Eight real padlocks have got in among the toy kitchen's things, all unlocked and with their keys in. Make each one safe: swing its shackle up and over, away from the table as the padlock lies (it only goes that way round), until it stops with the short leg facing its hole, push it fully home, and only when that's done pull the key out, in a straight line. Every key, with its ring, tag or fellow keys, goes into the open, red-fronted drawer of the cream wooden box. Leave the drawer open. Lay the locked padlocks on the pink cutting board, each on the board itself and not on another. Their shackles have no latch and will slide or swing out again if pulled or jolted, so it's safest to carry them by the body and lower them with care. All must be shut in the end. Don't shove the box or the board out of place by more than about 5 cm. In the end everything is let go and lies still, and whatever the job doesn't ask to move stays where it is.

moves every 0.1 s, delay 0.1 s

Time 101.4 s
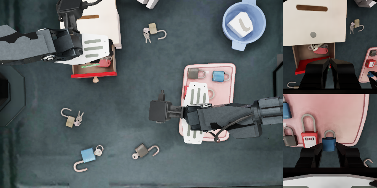C591 R538710239499600498490498400029 L478692276530595503405530493001

R504515499 L493533500
R504512500 L493524500
R504509500 L493518500
R503506500 L494513500
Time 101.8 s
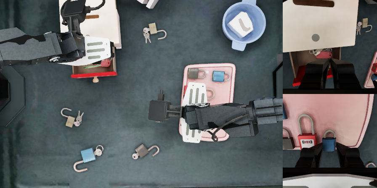C591 R538714239499600498490498400029 L478699276530595503405530493001

R504505499 L495511499
R504504500 L495509500
R504503499 L494509500
R504503500 L494509499
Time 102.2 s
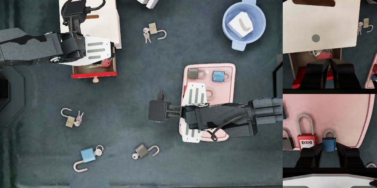C591 R538714239499600498490498400029 L478700276530595503405530493001

R503502500 L494509500
R502501499 L496506500
L498503500
L498502500
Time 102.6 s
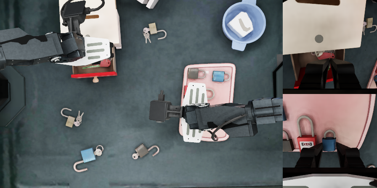C591 R539715239500600498491498400029 L477701276528596502404528493001

hold
hold
hold
hold
R500501501500501500514 L500500499500500500516
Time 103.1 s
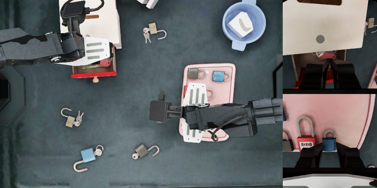C591 R539715239500600498491498400029 L476702276528596502404528493001

R500500500500500500511 L501499500500500500516
R500500500500500500509 L500500500500500500511
hold
hold
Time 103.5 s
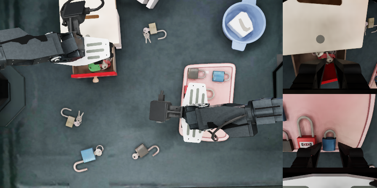C591 R539715239500600498491498400039 L476702276528596502404528493016

hold
hold
hold
hold
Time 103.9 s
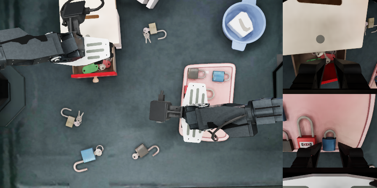C591 R539715239500600498491498400039 L476702276528596502404528493016

R500495500 L501495500
R499491500 L501491500
R493480497501498500500 L503480500
R486469494501495501500 L506469501
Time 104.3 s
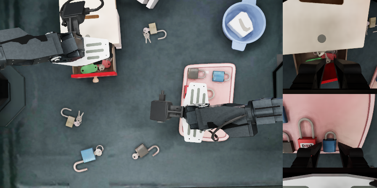C591 R540714239502600499491499400039 L476701276527596501404527493016

R471465485504488503500 L507461500501500497500
R461467477506481503500 L509456498501500495500
R452477466509475502500 L516454491501501491500
R447485460511473502500 L523454485502502488500
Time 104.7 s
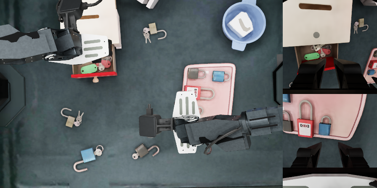C591 R531705234502600505507505400039 L477690276529596502405529493016

R448492453512473502500 L533454476501504482500
R450495449513473502500 L538455470501505478500
R457497448512475503500 L538457467500505477500
R464497450511477503500 L535458466500505478500
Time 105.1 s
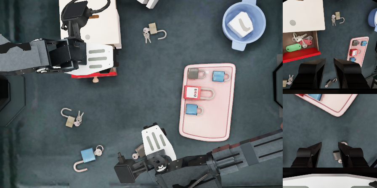C591 R515705218498598519540519410039 L488676268547588502412547498016

R475495462508483503500 L526466474499504483500
R482495475505489503500 L518473480499503488500
R488492488502495503500 L510482490499501493500
R492491496500499503500 L506486494500501495500
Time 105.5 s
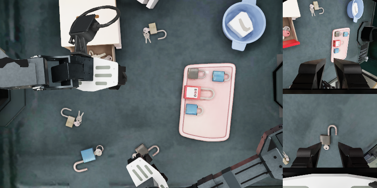C591 R509707205492596528557527422039 L495668260561579499421561501016

R494490499 L504489497500500496500
R494489499499500503500 L503490498500500497500
R495490500 L503492498
R495491500 L503492498
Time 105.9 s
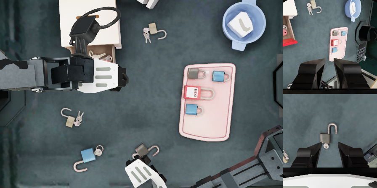C591 R508707204492596528557528423039 L496667260562578499422562501016

R496492499 L502492499
R497493500 L501495499
R498494500 L501498500
R499495500
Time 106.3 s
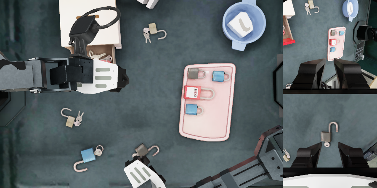C591 R507706204491596528557528423039 L496665259563577499423563502016

R499495500
R499496500
R499496501
hold
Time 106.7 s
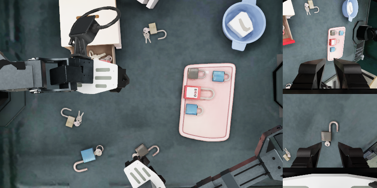C591 R507705204490596528557528423039 L496665259564577499423564502016

hold
hold
hold
hold
R500503503496500498512
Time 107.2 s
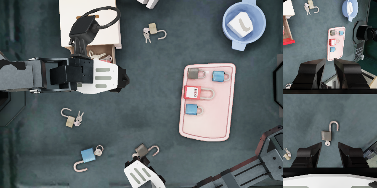C591 R507705204490596528557528423039 L497665259564577499423564502016

R499506506492500496512
R497510512484501493507
R496516518479501491500
R496517517481502492500
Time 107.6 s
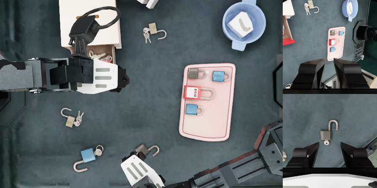C591 R506706205495599515560515421051 L497665259564577499423564502016

R497517512486503495500
R501514503492501497500
R504514498496500498500
R504513498
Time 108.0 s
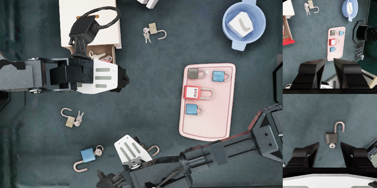C591 R503709210499600500558500418051 L497665259564577499423564502016

R504514499
R505516499
R505519499
R505521500500500497500
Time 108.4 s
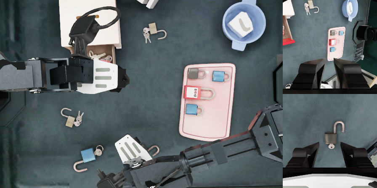C591 R503711209498600499558500418051 L497665259564577499423564502016

R505522500500500497500
R506523501501500496500
R506522501501499496500
R506519501501500496500
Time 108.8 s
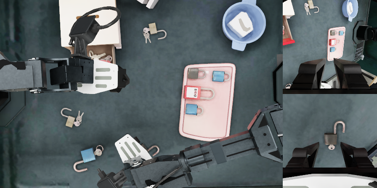C591 R503713209498600498558500419051 L497665259564577499423564502016

R506517500501500496500
R507516500501500496500
R506515501501500497500
R506515501501500497500
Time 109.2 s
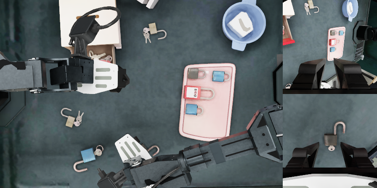C591 R503714209499600499558500419051 L497665259564577499423564502016

R504512501
R503507500
R502504500
hold
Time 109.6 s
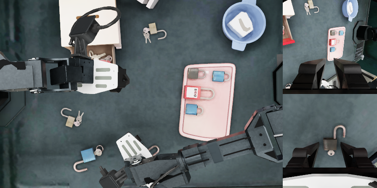C591 R504717210500600499558499419051 L497665259564577499423564502016

hold
hold
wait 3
R501500499499500500460 L499496498500500499522
R501500500500500499460 L498492497500501498522
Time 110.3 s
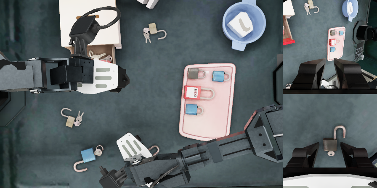C591 R504717209501600499558499419037 L497665259564577499423564501026

R500500500500500500463 L499485493499502496512
R500499501500500500470 L499479489499502494500
R499500500500500500470 L502479488499502493500
R499500501500500500470 L504483488499502493500
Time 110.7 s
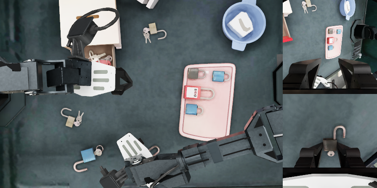C591 R504717209501600499558499419030 L497661257567574498426567502038

R500495500 L508490490500502494500
R499489500 L509495492500501496500
R497475505500491503490 L508498495500501497500
R494463510500483507490 L507502497
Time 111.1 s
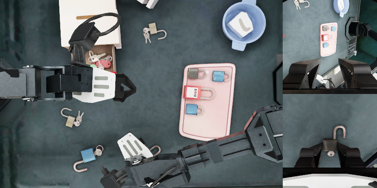C591 R505717210503600500560498420030 L499659255570571497429570502038

R490450521502469514490 L504501498
R490446532504458518490 L502500499
R491449540508451520490
R494452543511447521490
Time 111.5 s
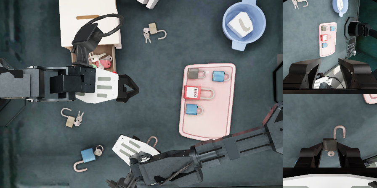C591 R503704216488599501588511454030 L500660254571571497429571502038

R499456542516446520490 L501500498
R502459541519447520490
R506462538524448519490
R509464537526449518490
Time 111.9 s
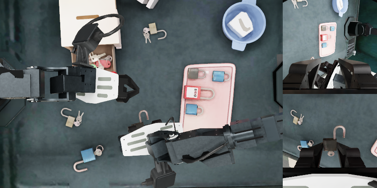C591 R502691231464593504590534527030 L500660254571570497430571502038

R513468534530450517490
R516469533532452517490
R518473529533457515490
R518476526533460514490
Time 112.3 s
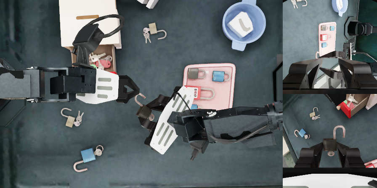C591 R507678243439579505537523590030 L500660254571570496430571503038

R515484519526471510490
R511489513519481507490
R506496507510491504490
R502499504504496502490
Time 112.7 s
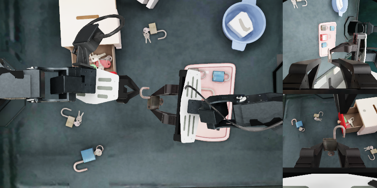C591 R511673247429570505508501600030 L500660254571570496430571503038

R500501503
R500501503
R500501503
R500501503
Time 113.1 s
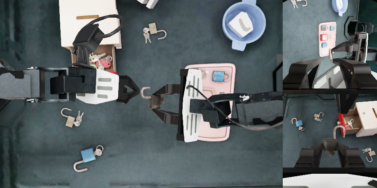C591 R511673247429570505506500600030 L500660254571570496430571503038

R500501502
hold
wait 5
L506506499499499500494
L513512499498498500494
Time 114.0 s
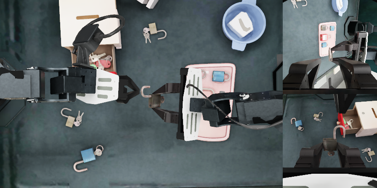C591 R511673248429570505507499600030 L501660254571570496430571503037

L517518499497497501489
L517517499496496501489
L513513499497497501489
L509507499499498500489
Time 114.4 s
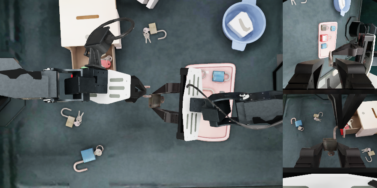C591 R511673248429570505507499600030 L506666254570571496429570499021

L505503500499499500489
L502500500499499499491
L502500501503503499494
L501500501507506500495
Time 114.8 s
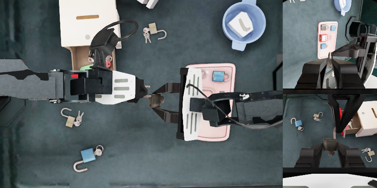C591 R511673248429570505507499600030 L507666253571570496429571499006

L501498501520519499500
L501498501531531498500
L502498499539539497500
L502498498543543497500
